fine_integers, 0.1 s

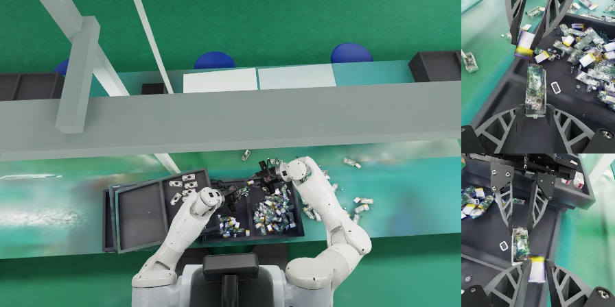R 398 -116 147, -1 73 -68, 92 28 29, 18. L 358 -49 116, 26 -59 -77, -91 -41 0, 22. Camera 78 -1 1315, 37 -2 -93, -6 -100 0
39820,-11560,14731,-13783,-21260,-9103,1758,35758,-4856,11570,22258,-14322,8059,2205

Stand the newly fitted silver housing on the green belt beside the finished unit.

39433,-11496,14059,-13956,-21164,-9173,220,35766,-4832,11568,22262,-14329,8061,696
